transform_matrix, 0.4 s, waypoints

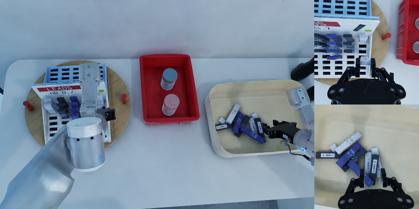R 519 -237 110, 53 9 -84, 24 -97 5, 31. L 542 286 186, 55 3 -84, 9 -100 2, 19. Camera 300 203 868, 35 -10 -93, -3 -99 10
right matrix: 0.814 0.239 0.529 0.519 0.227 -0.970 0.088 -0.237 0.534 0.048 -0.844 0.110; gripper: 0.031
left matrix: 0.833 0.085 0.547 0.542 0.084 -0.996 0.028 0.286 0.547 0.023 -0.837 0.186; gripper: 0.019

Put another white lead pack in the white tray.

right matrix: 0.896 0.163 0.412 0.526 0.154 -0.987 0.055 -0.245 0.416 0.015 -0.909 0.097; gripper: 0.032
left matrix: 0.843 0.086 0.531 0.560 0.080 -0.996 0.034 0.290 0.532 0.014 -0.847 0.182; gripper: 0.007
